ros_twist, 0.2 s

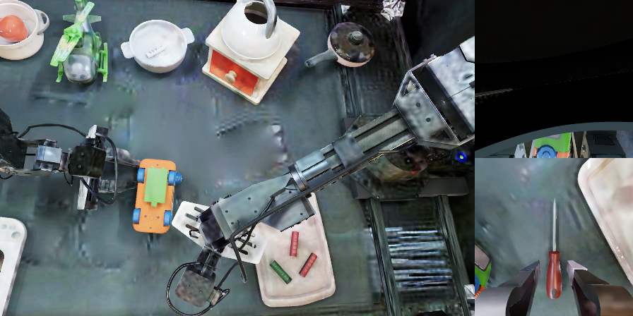R -163 -79 47, 3 -1 -100, -47 -88 0, 29. L -36 58 14, -4 -91 -41, 98 -11 16, 22. Camera -253 3 713, 33 -18 -92, -7 -98 17

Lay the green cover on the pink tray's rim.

right_twist: {linear: {x: 0.029, y: 0.038, z: 0.140}, angular: {x: 0.00, y: -0.31, z: 0.53}}
right_gripper: {position: 0.030}
left_twist: {linear: {x: 0.000, y: 0.000, z: 0.000}, angular: {x: 0.00, y: 0.00, z: 0.00}}
left_gripper: {position: 0.000}
